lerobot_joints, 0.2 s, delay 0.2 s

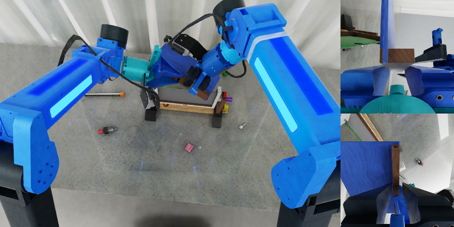R joints 16 127 120 -71 -30 -41, 437 -39 253, 4 51 -86, -86 45 23, 18. L joints -11 127 95 -27 68 142, 450 -8 249, 1 -95 -31, 10 -31 95, 24. Camera 138 -2 750, 38 2 -92, 4 -100 0
{"right_j1.pos": 16.4, "right_j2.pos": 126.9, "right_j3.pos": 120.1, "right_j4.pos": -71.2, "right_j5.pos": -29.9, "right_j6.pos": -41.2, "right_grip.pos": 22, "left_j1.pos": -10.8, "left_j2.pos": 127.1, "left_j3.pos": 95.2, "left_j4.pos": -27.0, "left_j5.pos": 68.3, "left_j6.pos": 141.9, "left_grip.pos": 29}

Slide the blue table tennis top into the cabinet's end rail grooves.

{"right_j1.pos": 16.4, "right_j2.pos": 126.9, "right_j3.pos": 120.1, "right_j4.pos": -71.2, "right_j5.pos": -29.9, "right_j6.pos": -41.2, "right_grip.pos": 22, "left_j1.pos": -10.9, "left_j2.pos": 127.1, "left_j3.pos": 95.1, "left_j4.pos": -26.6, "left_j5.pos": 69.0, "left_j6.pos": 141.9, "left_grip.pos": 16}
